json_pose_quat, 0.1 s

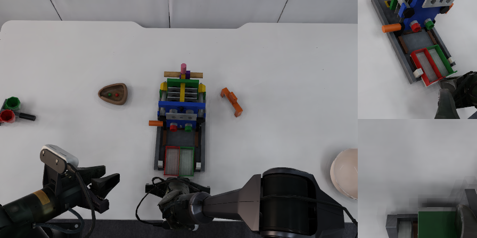R 145 0 33, 42 -2 -91, 5 100 0, 9. L 128 154 235, 51 -63 -59, -46 -78 43, 40. Camera -1 1 858, 38 0 -92, -1 -100 0
{"right": {"position": [0.145, 0.000, 0.033], "rotation": [0.213, 0.027, 0.977, -0.006], "gripper": 0.009}, "left": {"position": [0.128, 0.154, 0.235], "rotation": [0.298, 0.880, -0.148, 0.338], "gripper": 0.040}}

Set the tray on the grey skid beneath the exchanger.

{"right": {"position": [0.152, -0.001, 0.032], "rotation": [0.212, 0.029, 0.977, -0.009], "gripper": 0.000}, "left": {"rotation": [0.298, 0.881, -0.148, 0.337]}}
